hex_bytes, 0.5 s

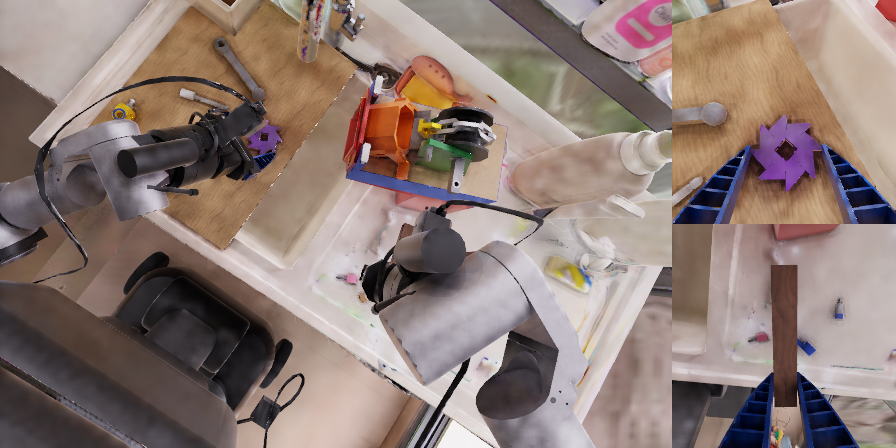R 176 571 -50, 11 99 0, 93 -10 -35, 22. L -37 716 220, 58 71 39, 56 -1 -83, 69. Camera 743, 15 98 8, 99 -15 0

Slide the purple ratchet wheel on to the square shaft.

9BE4104449949F362DFFF800800800800800800BAE
